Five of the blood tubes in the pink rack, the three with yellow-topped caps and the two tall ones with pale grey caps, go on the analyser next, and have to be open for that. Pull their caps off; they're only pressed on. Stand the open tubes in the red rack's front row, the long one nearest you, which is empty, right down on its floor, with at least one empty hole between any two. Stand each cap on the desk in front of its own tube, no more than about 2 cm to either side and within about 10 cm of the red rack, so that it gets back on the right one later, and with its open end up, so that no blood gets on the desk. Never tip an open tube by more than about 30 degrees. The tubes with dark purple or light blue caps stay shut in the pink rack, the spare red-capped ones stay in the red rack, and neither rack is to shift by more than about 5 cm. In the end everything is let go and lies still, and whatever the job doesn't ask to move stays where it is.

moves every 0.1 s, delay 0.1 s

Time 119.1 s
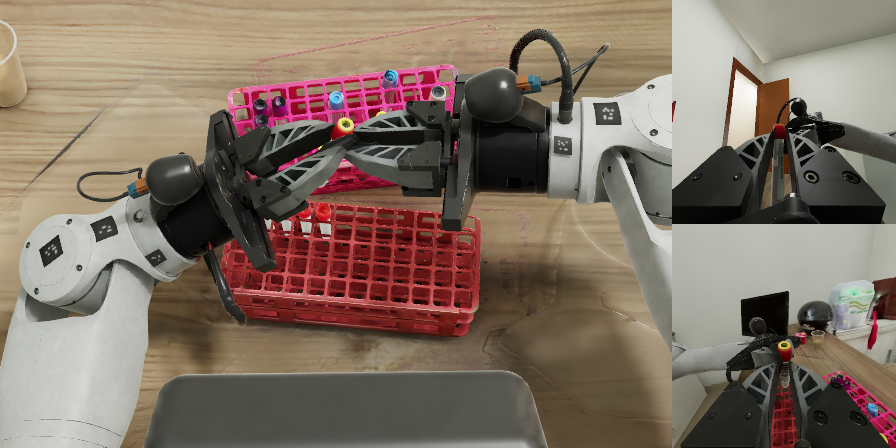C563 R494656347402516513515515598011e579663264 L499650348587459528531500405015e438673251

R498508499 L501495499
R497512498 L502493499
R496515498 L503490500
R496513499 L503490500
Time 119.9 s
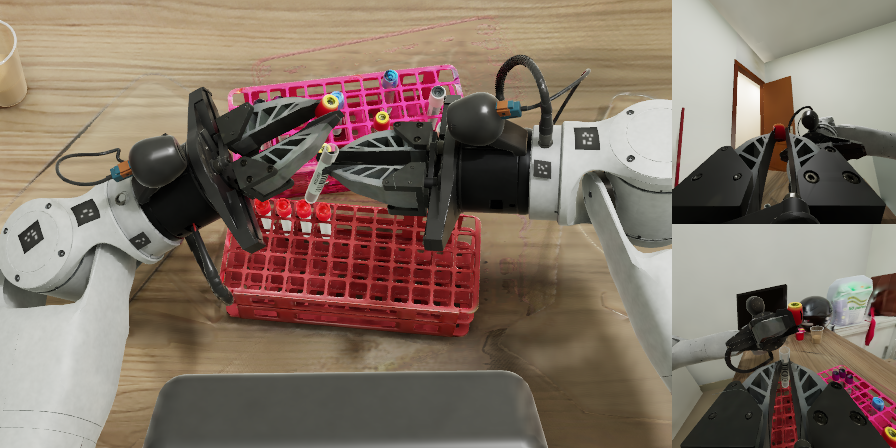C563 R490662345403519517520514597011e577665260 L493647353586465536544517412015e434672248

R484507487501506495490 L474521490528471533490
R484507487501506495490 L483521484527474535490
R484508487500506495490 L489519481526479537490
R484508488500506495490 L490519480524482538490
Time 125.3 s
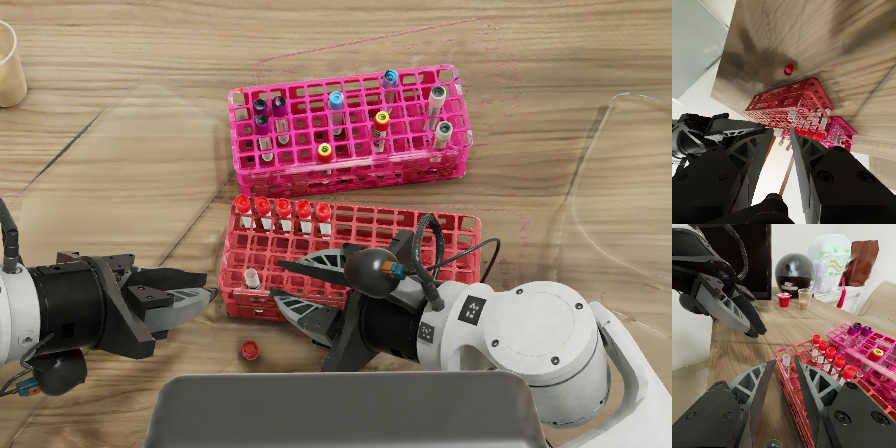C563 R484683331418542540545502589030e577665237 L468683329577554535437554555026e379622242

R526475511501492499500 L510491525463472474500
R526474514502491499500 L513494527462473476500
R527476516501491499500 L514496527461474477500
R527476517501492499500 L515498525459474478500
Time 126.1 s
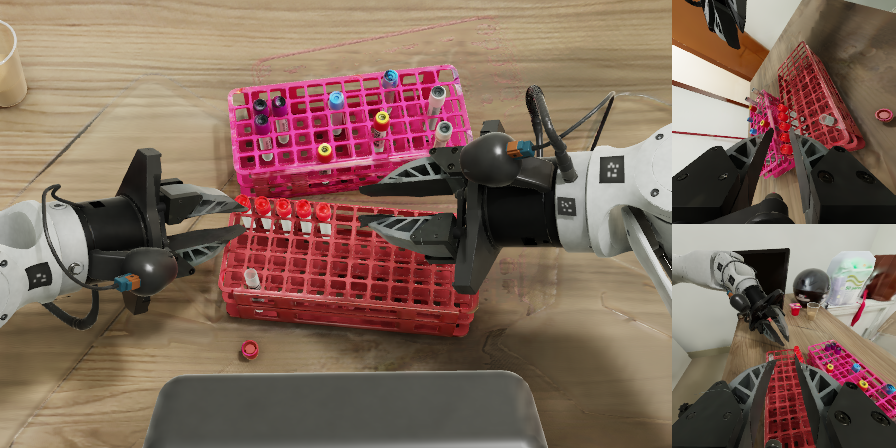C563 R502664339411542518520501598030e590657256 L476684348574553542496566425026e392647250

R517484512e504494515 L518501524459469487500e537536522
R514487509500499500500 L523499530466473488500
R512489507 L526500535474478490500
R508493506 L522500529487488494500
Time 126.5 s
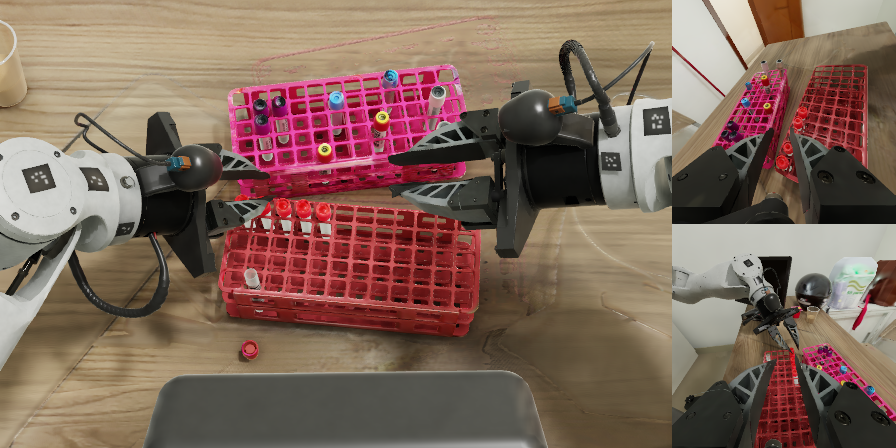C563 R507659343411542515517500599030e592655261 L482688359566563541539518410026e404657259

R505496504 L517498521498497497500
R503498502 L507500511
R502499501 L503499504
R502499501 L501499501
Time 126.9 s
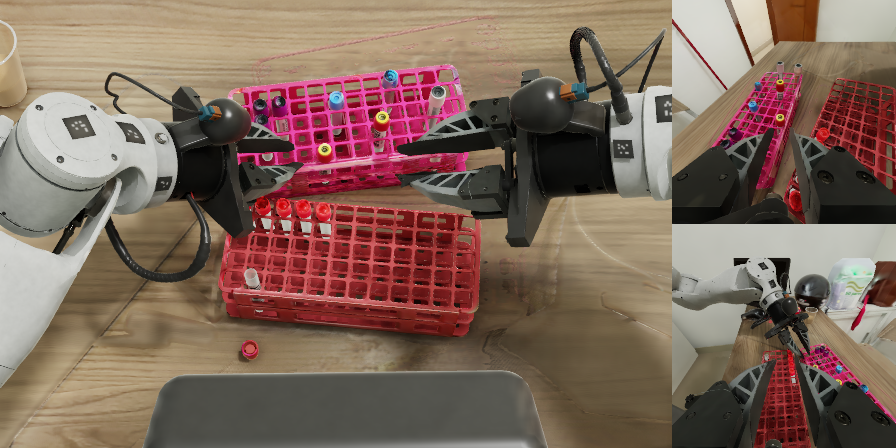C563 R508658343411542516517500599030e593654262 L486688364566563541542515411026e410660266

hold
hold
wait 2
L504503502
L508507505
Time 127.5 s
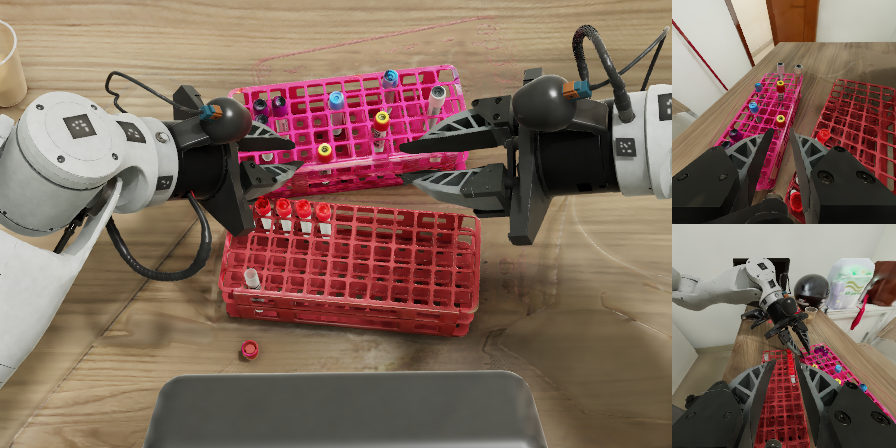C563 R508658344411542516517500598030e593654262 L486688365566562542542515411026e411661267

L515512508
L519516511
L517513508
L511508505
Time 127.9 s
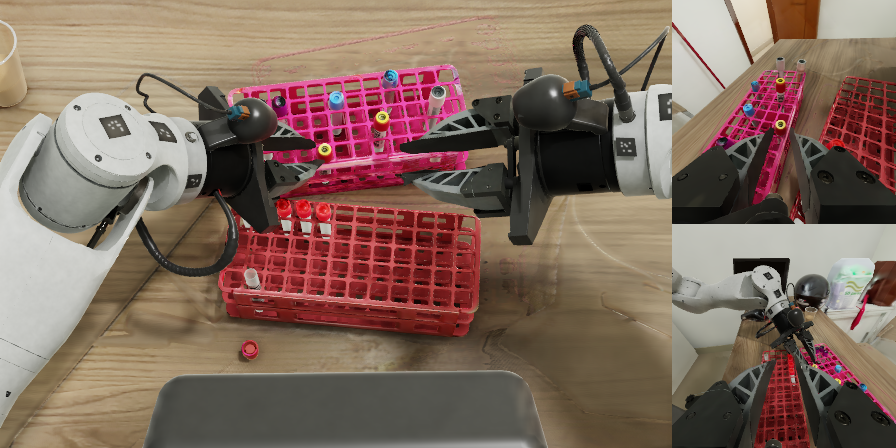C563 R508658344411542516517500598030e593654262 L492694368566563542542515411026e415662269

L505503503
hold
hold
hold
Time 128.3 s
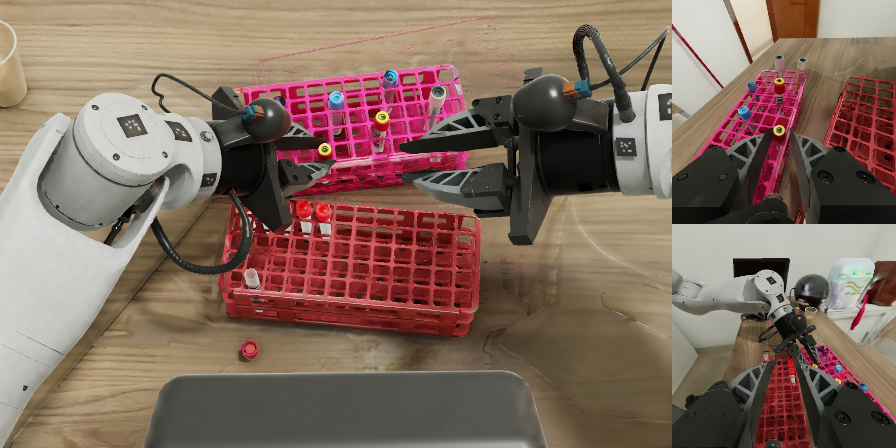C563 R508658344411542516517500598030e593654262 L493695369566562542542515411026e416662270

hold
L500499500500500500474
L500499500500500500474
L500498501498500500486
L500498502495500500486
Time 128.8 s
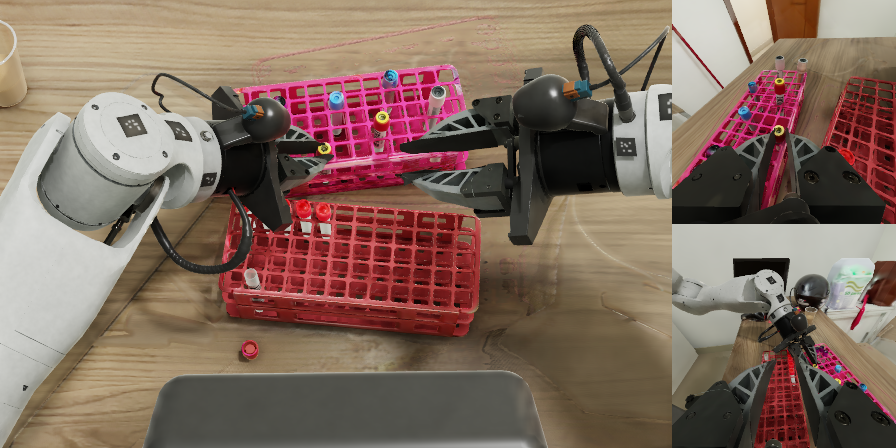C563 R508658344411542516517500598030e593654262 L493694369566563541542514410015e416662272

L500492503490500499486
Re505495500 L500486504486500498490
Re506494500 L500476506492500499490
L501472504
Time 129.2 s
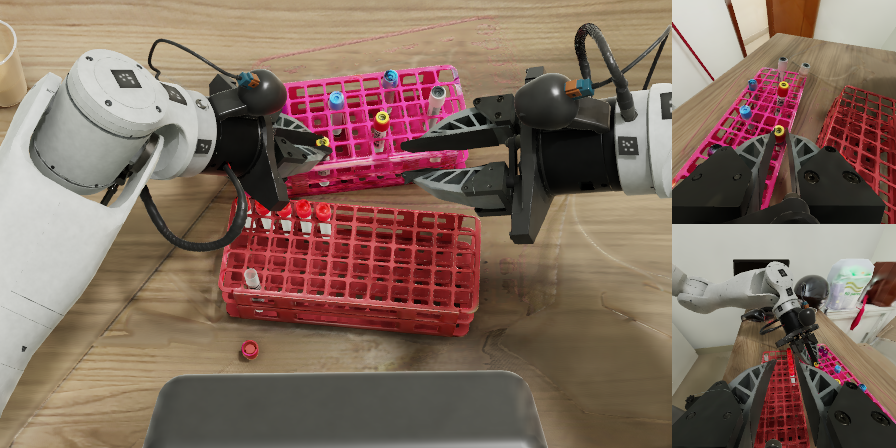C563 R509658344411542516518500598030e594653262 L493690370567567531543500410015e416659278

L501459500
L499448500
L499440497503502497490
L500442491503503495490
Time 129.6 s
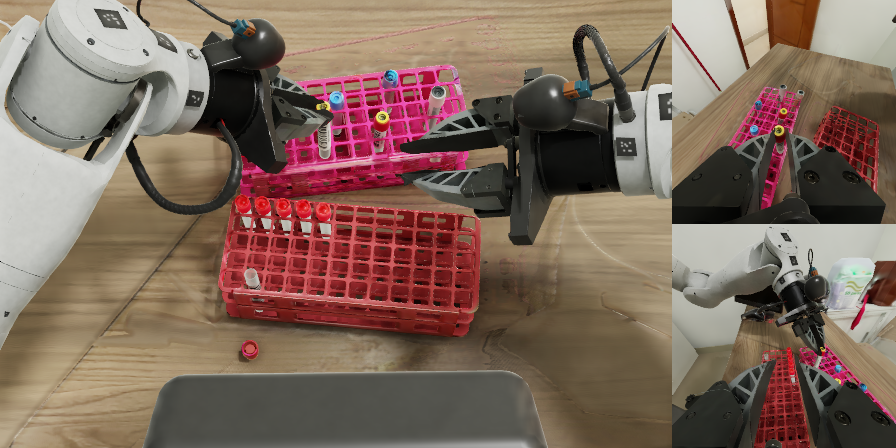C563 R508658344411542516517500598030e594653262 L494671369569566531541499409015e414656281

R495502501501500498500 L501461471504506492490
R491503502501500497500 L503476455505508490490
R480507503502500494500 L501496451502506491490
R473510505503500491500 L501501457501505493490e498516460
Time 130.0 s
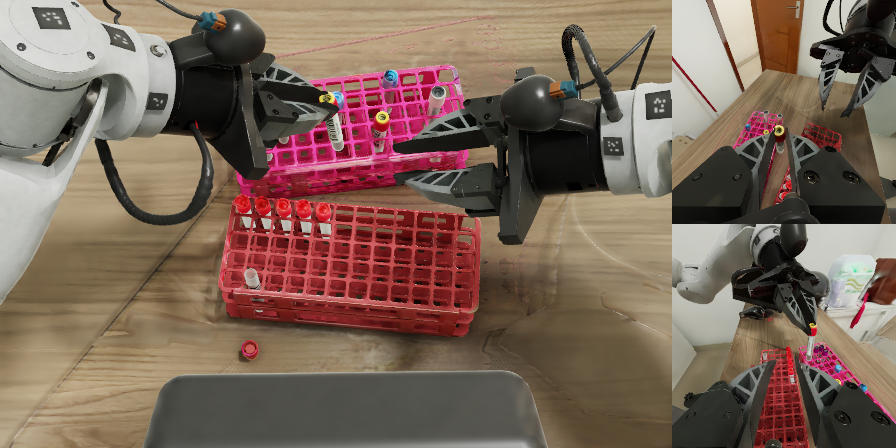C563 R505660345413547518519498598030e593653265 L496659355579555528533501406015e411657275

R470509502503498491500 L500503470500503496490e500511472
R473507503503498492500 L501501480
R481505502502499494500 L500501490
R488502501502500497500 L499501496
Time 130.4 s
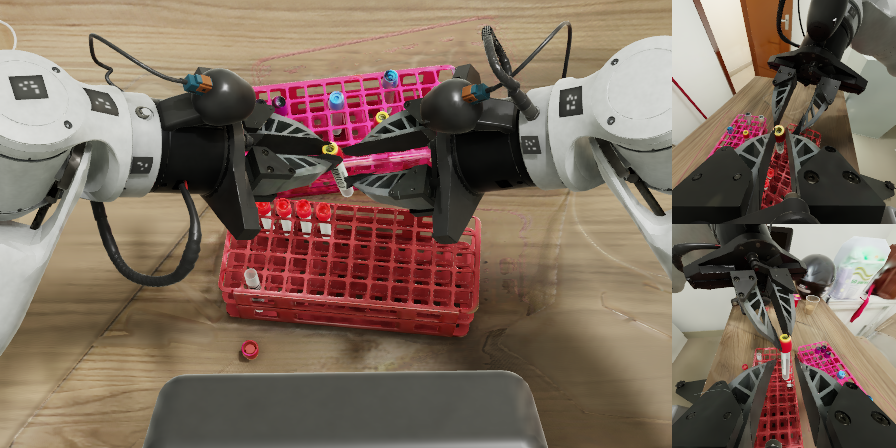C563 R495664346419556518517492598030e590654271 L496659346581552526530500405015e411660266

R495501500
R497500499
hold
hold
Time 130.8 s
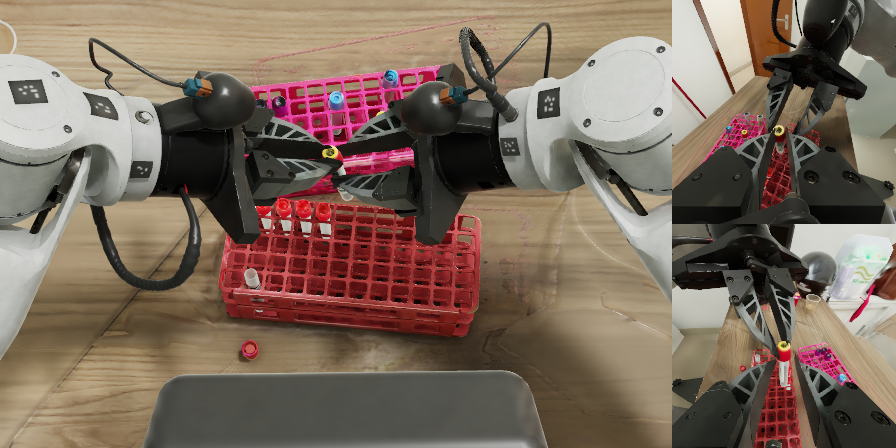C563 R494664346420556519517491598030e589654272 L496659346581552526530500405015e411661266

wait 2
R499499499499499501470
R499499499499499501470
R500500500500500501484
R500500500500500501490
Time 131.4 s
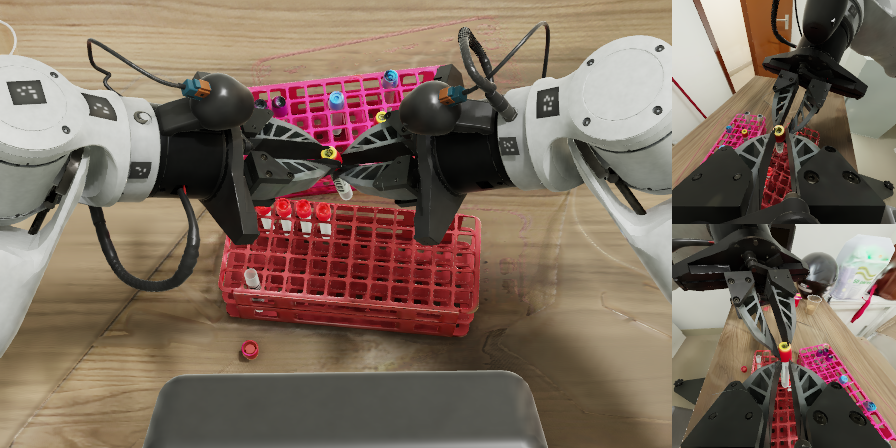C563 R494664346419556518516491598011e589654272 L496659346581552526530500405015e410660266

R500500500500500500490
R500499500500500500490
hold
R501498501499500503490 L501499500500500500514
R501497501498500505490 L502498501500500500514
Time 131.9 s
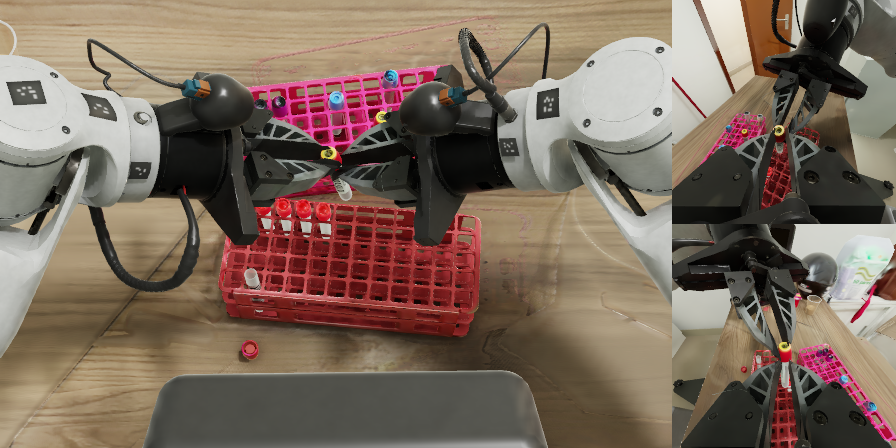C563 R494664346418555518516492598011e588655271 L496659346581552526530500405016e411661264

R503494501497500510490 L505494502503500488512
R503491501495500514490 L509490502506500477500
R505491502494501517490 L508494501507499467500
R506490502494501518490 L508492502509499461500
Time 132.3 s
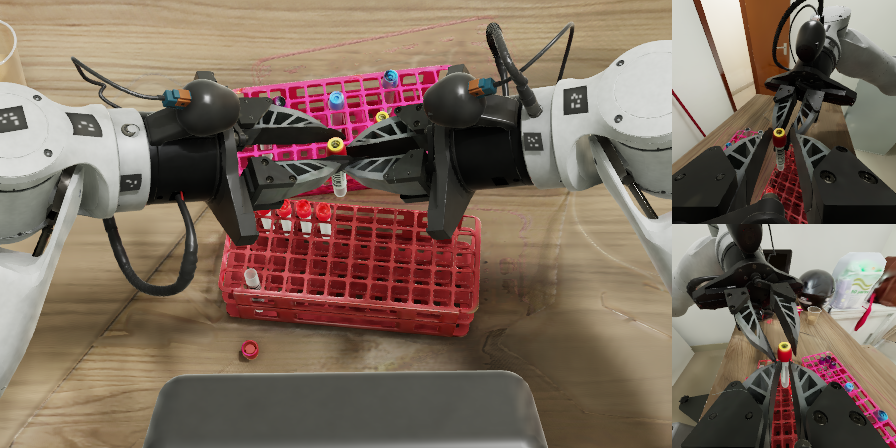C563 R494660346409539515517501599011e587657268 L499653347593523529529504404028e419666258

R506492502493501517490 L507496502507499459500
R506491502494500516490 L507495502508500458500
R504494501496500512490 L505498503505499468500
R503497502497501507490 L504500504503499479500
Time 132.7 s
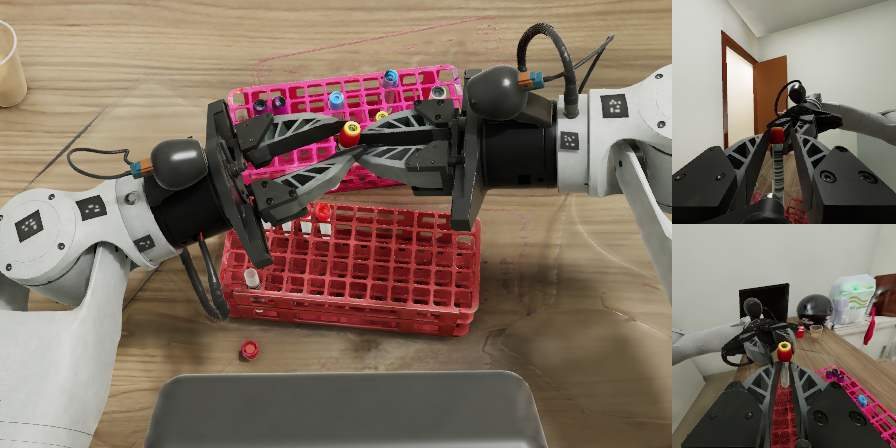C563 R496656347403520512515513598011e583660265 L501651348590468529531501405028e435672250

R501499500498500503490 L502498502502500490500
L501500502
hold
hold
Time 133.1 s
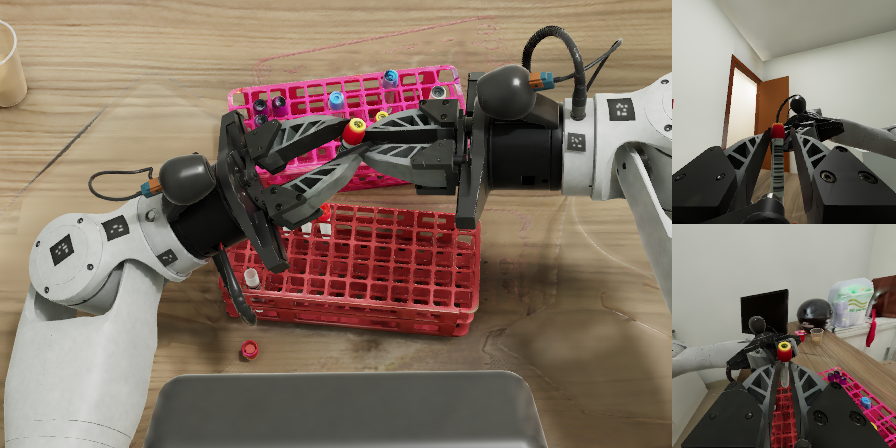C563 R496656347402518512515515598011e583661265 L501651348587460528531500405028e440673251

hold
L500499500500500499472
L500498500500500499472
L501499499500500499485
L501500499500500499486
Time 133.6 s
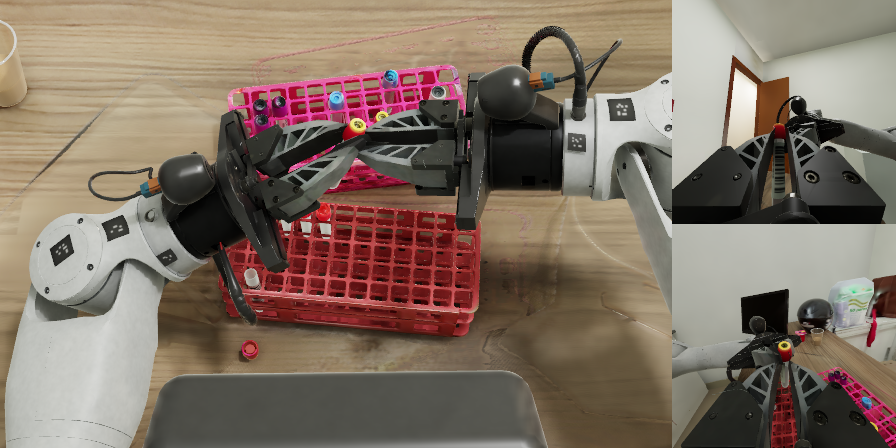C563 R496656347402518512515515598011e583661265 L501650348587459528531500405015e440673251

R500502500 L501499500500500500486e492499500
R499504500 L502498500e491499500
R498507499 L502495499
R497511499 L503492499
